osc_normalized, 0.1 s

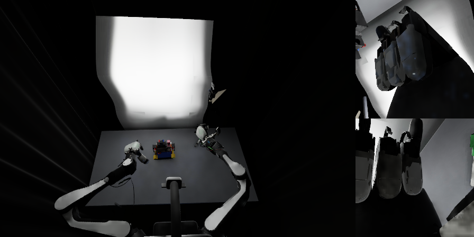R 667 -285 148, 59 -37 -72, -60 -80 -9, 89, tips 24 135 75, 30 18 84, 25 75 10, 40 75 -2, 55 74 -17. L 423 182 202, 28 -76 -59, 89 43 -13, 90, tips 27 -134 72, 31 -16 78, 16 -73 11, 30 -72 -4, 44 -72 -18. Camera -43 -9 1192, 62 -3 -79, -2 -100 3

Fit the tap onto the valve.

[-0.005, 0.002, -0.049, -0.017, 0.013, 0.002, -0.99, 0.000, 0.000, 0.000, 0.000, 0.000, 0.000, 0.000, 0.000, 0.000, 0.000, 0.000, 0.000, 0.000, 0.000, 0.000, 0.000, 0.000, 0.000, 0.000, 0.000, 0.000, -1.00, 0.000, 0.000, 0.000, 0.000, 0.000, 0.000, 0.000, 0.000, 0.000, 0.000, 0.000, 0.000, 0.000, 0.000, 0.000]
